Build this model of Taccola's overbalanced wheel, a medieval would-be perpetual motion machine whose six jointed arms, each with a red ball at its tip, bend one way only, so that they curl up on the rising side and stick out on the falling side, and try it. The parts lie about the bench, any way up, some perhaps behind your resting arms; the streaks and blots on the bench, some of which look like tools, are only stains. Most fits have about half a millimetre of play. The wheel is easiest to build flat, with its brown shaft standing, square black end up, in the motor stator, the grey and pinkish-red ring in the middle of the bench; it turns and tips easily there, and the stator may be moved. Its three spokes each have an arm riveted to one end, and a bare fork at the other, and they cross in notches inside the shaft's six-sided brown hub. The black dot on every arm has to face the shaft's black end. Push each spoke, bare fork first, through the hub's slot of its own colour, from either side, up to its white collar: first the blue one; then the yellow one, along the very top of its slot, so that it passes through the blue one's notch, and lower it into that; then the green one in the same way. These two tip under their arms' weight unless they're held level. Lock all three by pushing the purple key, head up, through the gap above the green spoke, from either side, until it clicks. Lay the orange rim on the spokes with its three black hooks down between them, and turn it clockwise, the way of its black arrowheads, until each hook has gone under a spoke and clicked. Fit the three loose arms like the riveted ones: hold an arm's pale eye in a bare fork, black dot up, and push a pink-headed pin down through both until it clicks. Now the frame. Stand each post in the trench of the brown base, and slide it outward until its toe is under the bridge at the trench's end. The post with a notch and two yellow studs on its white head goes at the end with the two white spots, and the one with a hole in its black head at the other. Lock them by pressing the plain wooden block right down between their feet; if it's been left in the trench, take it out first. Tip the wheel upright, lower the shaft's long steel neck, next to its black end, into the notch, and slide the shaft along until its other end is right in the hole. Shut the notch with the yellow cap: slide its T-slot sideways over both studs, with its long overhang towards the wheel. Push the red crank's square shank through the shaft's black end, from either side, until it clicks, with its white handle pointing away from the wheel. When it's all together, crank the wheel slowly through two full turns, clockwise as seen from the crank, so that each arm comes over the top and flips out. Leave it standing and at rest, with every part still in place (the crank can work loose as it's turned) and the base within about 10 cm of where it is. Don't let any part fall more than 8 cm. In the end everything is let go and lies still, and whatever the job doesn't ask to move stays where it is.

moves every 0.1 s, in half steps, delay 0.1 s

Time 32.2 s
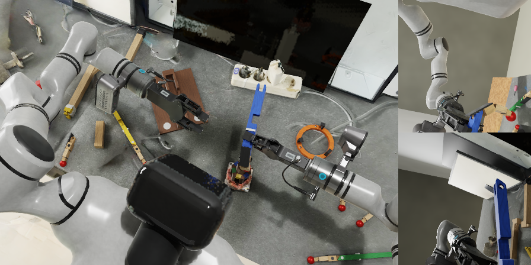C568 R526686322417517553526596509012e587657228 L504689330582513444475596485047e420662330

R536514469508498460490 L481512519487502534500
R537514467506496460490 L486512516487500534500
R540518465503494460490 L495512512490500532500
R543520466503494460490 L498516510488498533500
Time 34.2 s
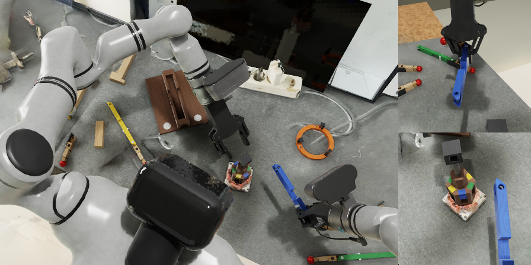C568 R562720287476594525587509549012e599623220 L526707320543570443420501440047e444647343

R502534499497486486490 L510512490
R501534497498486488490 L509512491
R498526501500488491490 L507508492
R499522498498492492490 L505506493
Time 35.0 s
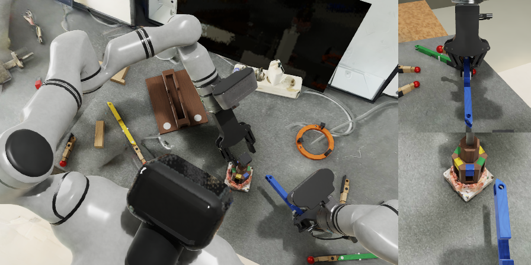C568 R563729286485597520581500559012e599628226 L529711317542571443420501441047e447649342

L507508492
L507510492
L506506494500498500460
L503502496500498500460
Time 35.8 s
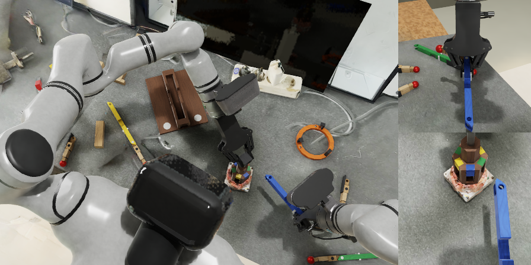C568 R563729286485597520581500559012e599629226 L530713315542571443420500440024e447650341

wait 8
R488524486
R476544472501500502490
R469542471
R471532488
R470528500
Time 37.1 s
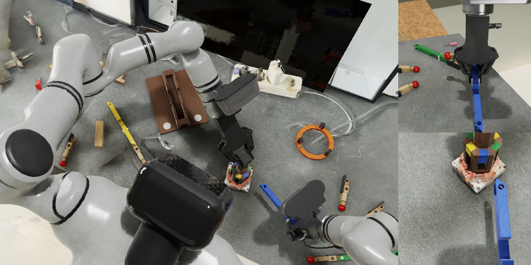C568 R559736282485597520581500559012e597634224 L530713315542571443420500440024e447650341

R472526499
R479524500
R487516498
R488508504
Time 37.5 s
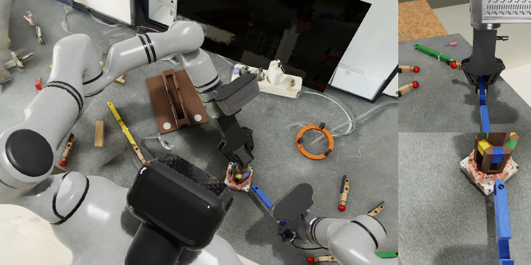C568 R555741282485597521580500559012e596640225 L530713315542571443420500440024e447650341

R491506509
R490506512
R490504510
R490504510
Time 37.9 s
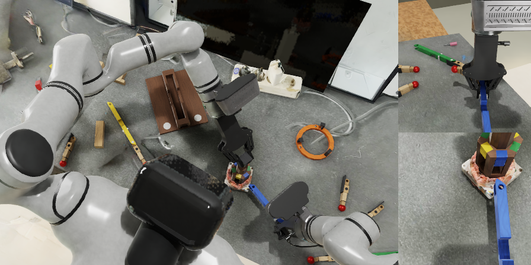C568 R553742284484597521581500559012e595642226 L530713315542571443420500440024e447650341

R492504511
R497502506
hold
hold
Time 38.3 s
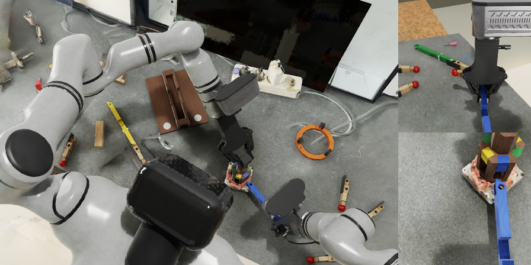C568 R552743285484597521581500559012e595644228 L530713315542571443420500440024e447650341

hold
R497502504501498502490
R497502506504498503490
R492500511
R492500511
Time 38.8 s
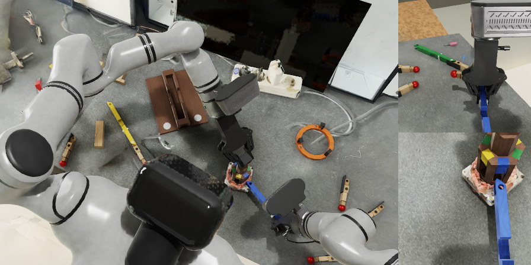C568 R552743286483596522580500560012e594644228 L530713315542571443420500440024e447650341

R492500511
R492498511
R490498512
R491498514
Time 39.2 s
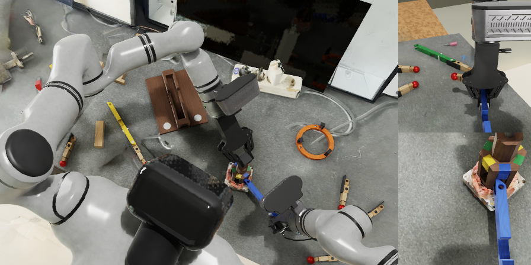C568 R550743288483596522580500560012e594645229 L530713315542571443420500440024e447650341

R490498515
R490498515
R489498513
R489498513
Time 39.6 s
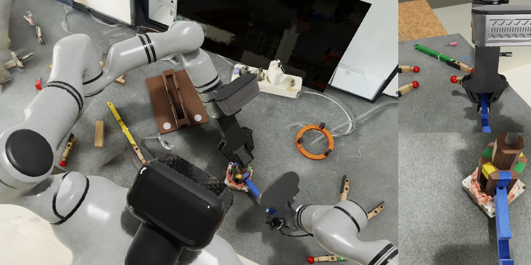C568 R549743290483596522580500560012e593646232 L530713315542571443420500440024e447650341

R490498515
R490498512
R490498512
R490498515
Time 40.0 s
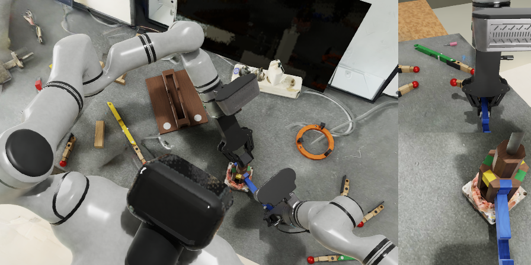C568 R548743292483596522580500560012e593647234 L530713315542571443420500440024e447650341

R490498515
R490498512
R490498512
R490498512
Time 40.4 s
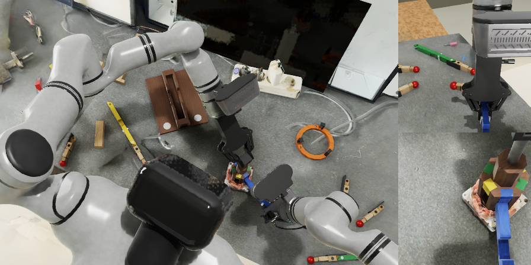C568 R546743294483596522580500560012e592648236 L530713315542571443420500440024e447650341

R490498515
R490498515
R490498512
R490498512
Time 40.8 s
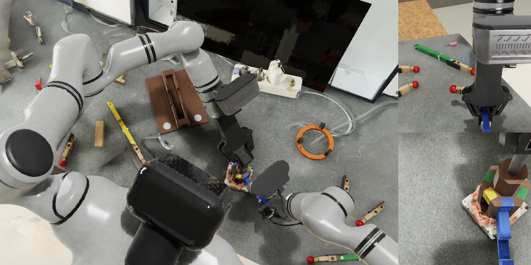C568 R544743296483596522580500560012e591649239 L530713315542571443420500440024e447650341

R490498515
R489498513
R490498512
R491498514
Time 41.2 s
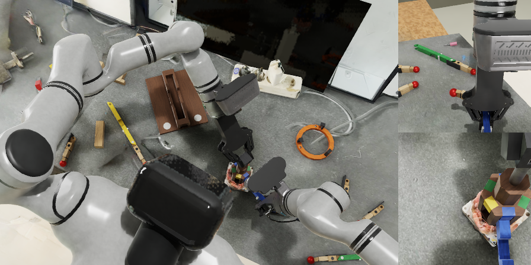C568 R543743298483596522580500560012e590650241 L530713315542571443420500440024e447650341

R490498512
R489498513
R490498515
R490498512
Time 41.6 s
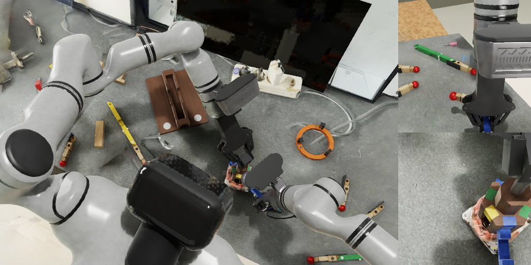C568 R541743300483596522580500560012e589650243 L530713315542571443420500440024e447650341

R490498512
R490498515
R490498512
R490500512
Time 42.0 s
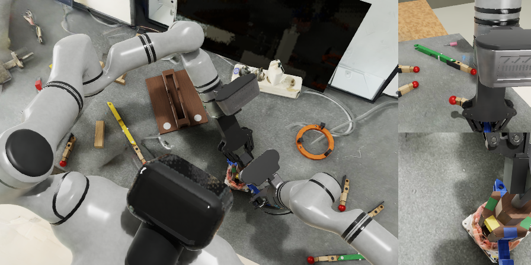C568 R540743302483596522580500560012e588651245 L530713315542571443420500440024e447650341

R489500513
R490498512
R490498512
R490500512
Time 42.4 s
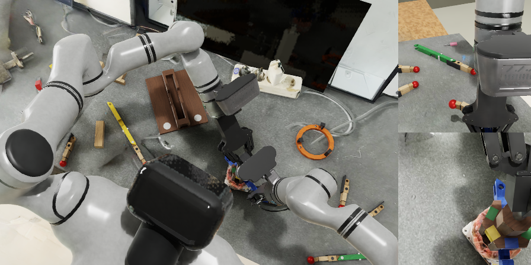C568 R538743304483596522580500560012e587652248 L530713315542571443420500440024e447650341

R490500512
R490498512
R490498512
R490500512
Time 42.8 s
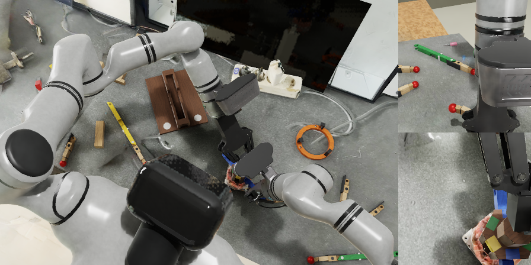C568 R537743307483596522580500560012e585652250 L530713315542571443420500440024e447650341

R490500512
R490500512
R490500512
R493500508
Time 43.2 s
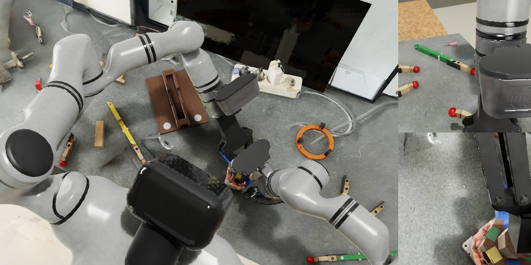C568 R535743309483596522580500560012e584652252 L530713315542571443420500440024e447650341

R497500504
R500500500
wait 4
R500500500500500500514 L500500500500500500514
R500500500500500500512 L500500500500500500512
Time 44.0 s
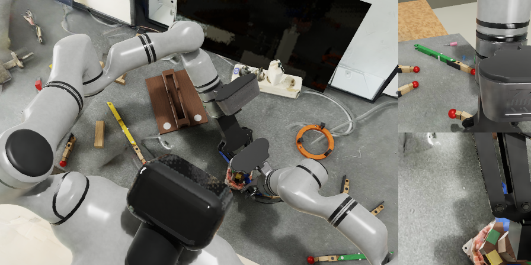C568 R535743309483596522580500560013e584653252 L530713315542571443420500440024e447650341

R500500500500500500509 L500500500500500500510
hold
hold
hold
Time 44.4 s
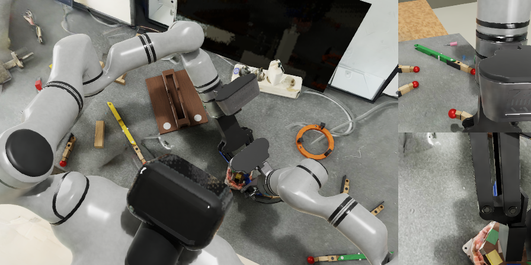C568 R535743309483596522580500560022e584652252 L530713315542571443420500440035e447650342

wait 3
R503472494 L487478518
R510444488 L473456535
R510448493501486506528 L466462539514510497495
R507468496504474512528 L464480531526520497495
R506476503504474516517 L449502527530522500500
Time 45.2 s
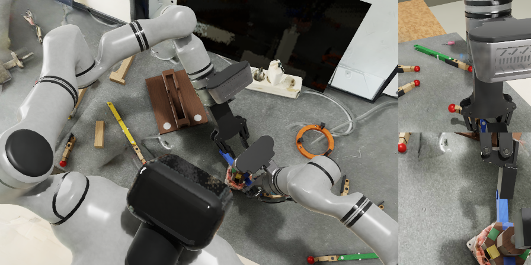C568 R536735307479595521575502567040e588648251 L525707321540574446417505444032e444646344

R505478509504476516500 L437514527530522500500
R505484509501488511500 L453514518519512501500
R499486507503488510500 L455518517514510501500
R498484510504482512500 L444526519519514501500
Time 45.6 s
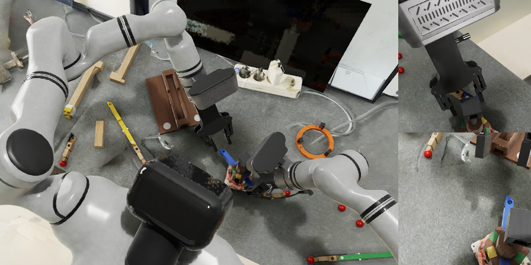C568 R536731309467592519562506578049e590644248 L515709325534582454410514458031e437643345

R499484512505484513500 L434530522520514503500
R498484510505484513500 L436530521519514501500
R498484510505482513500 L435532519517514502500
R498484510505482513500 L434534517516514505500
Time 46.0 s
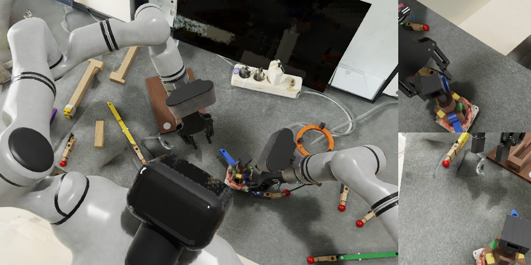C568 R536728311457588518550507586049e590644248 L503715328528588462406518470031e429643345

R495488507502490508500 L456522512511508503500
R495490507503490510500 L458522511510510502500
R494486510507484512500 L448530514514514501500
R497486511507484512500 L433536515516514505500
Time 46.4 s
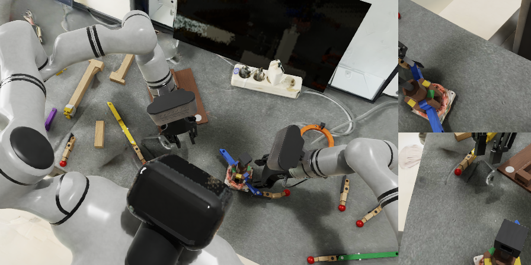C568 R536725313449584515540507591049e589645249 L492720330524592468404518481031e422643343

R492490506505490509500 L456522512511508503500
R494492506505490509500 L458524511511508503500
R494490506507484512500 L448530512514514504500
R496488509508484514500 L434538513514516506500
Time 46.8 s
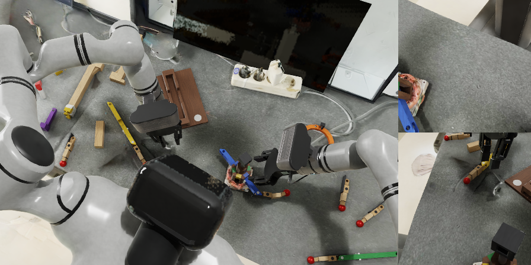C568 R536724314442580514530505595049e588647251 L482726333519595475402517491031e416643341

R492490506506490511500 L458524511511510503500
R493494504506490511500 L457524509509512504500
R495494503509484513500 L449530511514516504500
R495494503508484511500 L442532511515516508500
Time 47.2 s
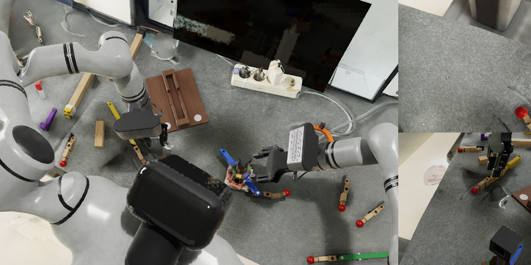C568 R536722316434574512520502598049e586648255 L472732335514597482401515504031e411644338

R492494502505490509500 L465520507509510504500
R492496502 L474516507508510502500
R496498500 L472516508509512504500
R498498501 L471516504510512506500
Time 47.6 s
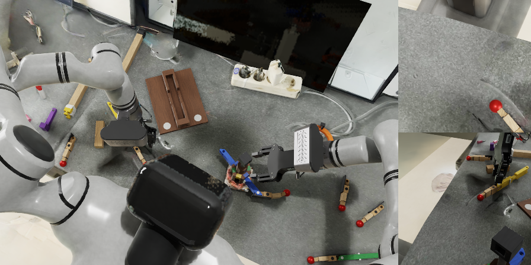C568 R535722316430571510514500599049e583648258 L464737336509599488401511514031e407644336

L480512506509510504500
R496498502 L483510502506508503500
R496496500 L488508504504506503500
R496496502 L488506504505508504500
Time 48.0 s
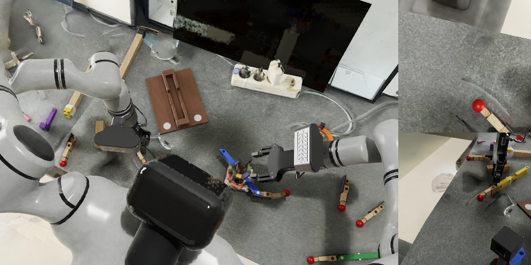C568 R535722316430571510514500599049e583648258 L460739337505600493402507521031e405644335

R498498501 L488506504509512504500
L489506501509516504500
L489508501508514507500
L492506502507510505500
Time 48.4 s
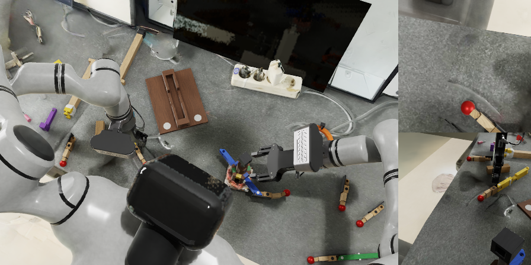C568 R535722316430571510514500599049e583648258 L457741338501600498405502530031e406644335

L500502500503548501500
L500500500500586500500
L502498504500596500500
L503496505500598500500
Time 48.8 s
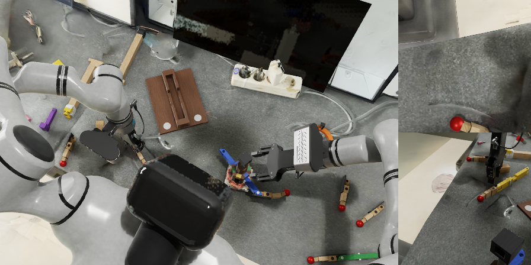C568 R535722316430571510514500599049e583648258 L456742337500600500427500569031e407642337

L503496505500596500500
L503498505502596499500
L502498504502598499500
L502498504500596500500
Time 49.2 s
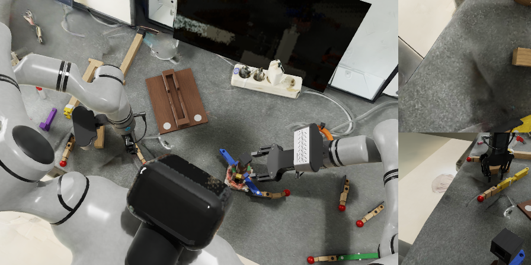C568 R535722316430571510514500599049e583648258 L456742337500600500494500600031e409637340

L503496505500596500500
L503498505500596500500
L500498504502596499500
L502498504502596499500
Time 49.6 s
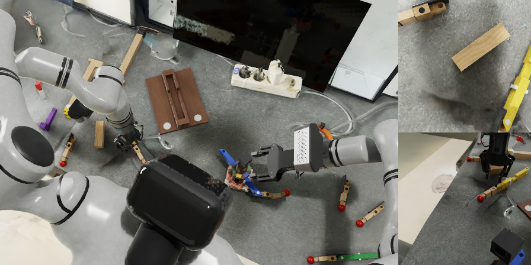C568 R535722316430571510514500599049e583648258 L456742337499600500564500577031e411632343

L502498504500554500500
L505496504500510500500
hold
hold
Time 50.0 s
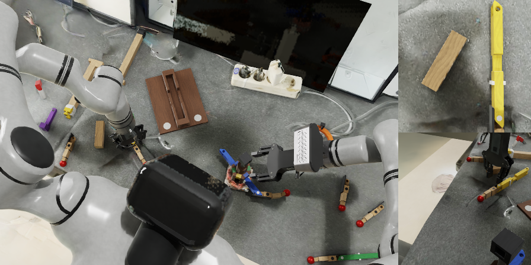C568 R535722316430571510514500599049e583648258 L457741337500600500585500552031e412629344

hold
L485512526
L474522545
L470520546500500500500
L479522529
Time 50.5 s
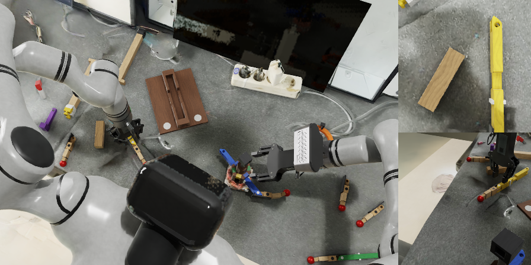C568 R535722316430571510514500599049e583648258 L453744343500600500586500552031e411629343

L485524524
L490522515
L494518510
L495512507
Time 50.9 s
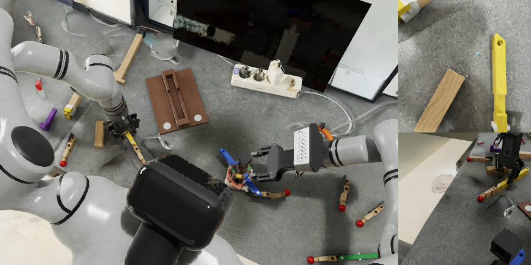C568 R535722316430571510514500599049e583648258 L450748349500600500586500552031e410630343

L498512501
L501516497e494520494
L501518497e496522493
L500516496
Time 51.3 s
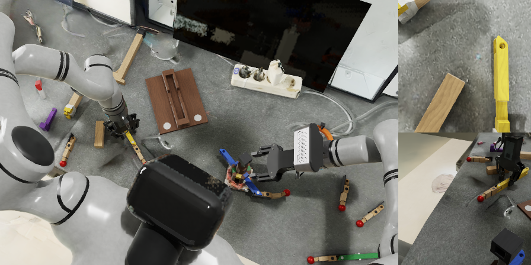C568 R535722316430571510514500599049e583648258 L450751350500600500586500552031e410633342

L501516497
L501512497
L501506497499500498470
L502502499499500498470
